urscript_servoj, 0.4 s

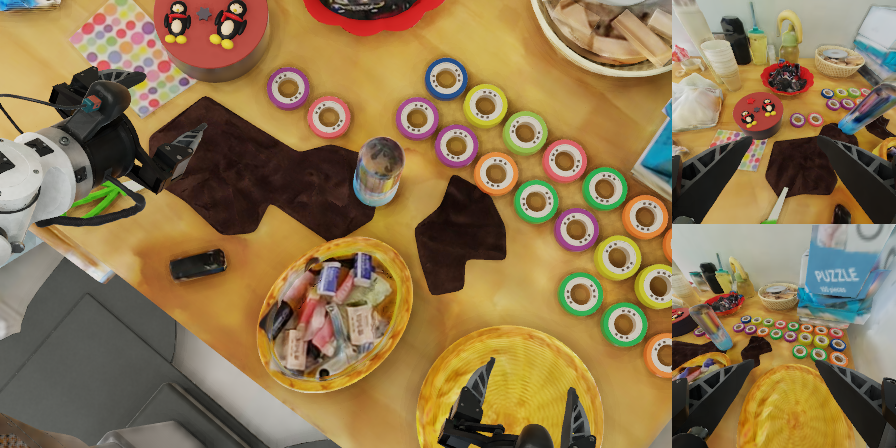R joints -114 -84 125 -134 -10 50 56, 351 -297 169, 78 23 -58, 26 -96 -3, 82. L joints 108 -63 -82 -141 -60 59 47, 372 172 158, 73 -12 -68, -10 -99 7, 82. Camera 238 -145 1252, 13 9 -99, 58 -81 0
servoj([-1.9964, -1.4625, 2.1767, -2.3447, -0.1694, 0.8661, 0.9714]) # right
rq_move(0) # right
servoj([1.8839, -1.0938, -1.4308, -2.4524, -1.0508, 1.0214, 0.8231]) # left
rq_move(0) # left

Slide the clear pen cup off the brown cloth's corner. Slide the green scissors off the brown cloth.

servoj([1.1252, -0.6126, -0.8712, -2.3420, -2.2494, 0.6692, 1.5672]) # left
